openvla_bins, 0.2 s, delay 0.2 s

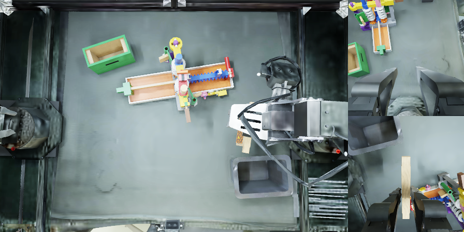R 177 27 487, 1 8 100, -98 -18 3, 15. L -314 11 399, 69 6 72, -2 100 -7, 26. Camera 717, 0 -7 -100

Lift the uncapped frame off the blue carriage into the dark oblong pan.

135 137 128 127 127 100 50 128 128 128 128 128 128 104
